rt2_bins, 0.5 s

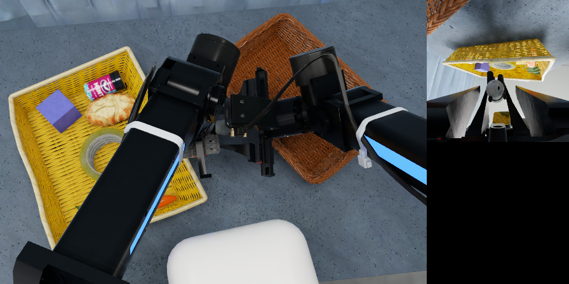R 414 -65 156, 23 80 -55, -97 19 -13, 56. L 425 -23 152, 19 -2 -98, -98 8 -19, 30. Camera 173 8 821, 32 -7 -95, -22 -97 0

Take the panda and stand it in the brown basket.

0 127 128 128 130 128 130 255 128 128 128 128 129 128 255
